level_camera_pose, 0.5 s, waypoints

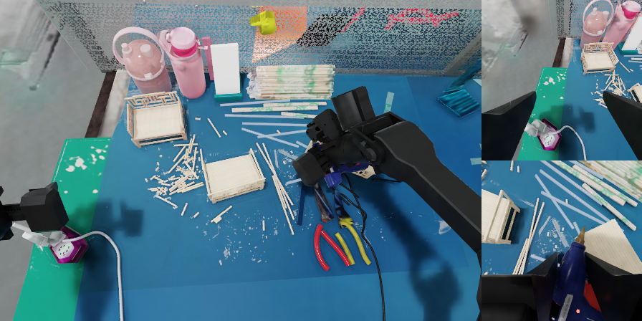R 179 616 262, -25 91 33, 80 0 59, 28. L -358 461 128, -7 69 72, 100 0 9, 86. Camera 720, 0 93 37, 100 0 0
R545654315475591533580500559028 L410615282493569572600500509086

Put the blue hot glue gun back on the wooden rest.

R559659335480591535588501548000 L411615282
